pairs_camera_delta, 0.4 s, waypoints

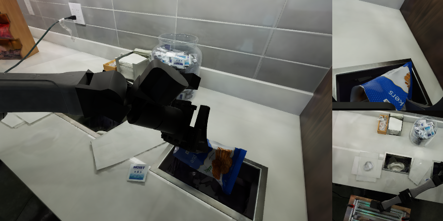R 72 89 411, 74 26 62, 61 14 -78, 64. Camera 410, 3 -80 -60

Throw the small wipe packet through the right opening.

position x=+1 y=-2 z=-1 grip=+10
